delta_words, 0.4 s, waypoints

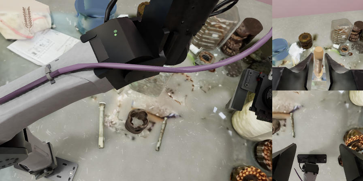R 361 408 182, 13 89 44, 96 1 -29, 86. L 139 230 348, 36 2 93, 93 4 -36, 22. Camera 709, 13 87 47, 99 -15 0

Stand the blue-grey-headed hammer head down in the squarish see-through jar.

R right 0 tipaway 0 open 1 L left 2 up 27 away 19 tipaway 1 tipright 3 close 22
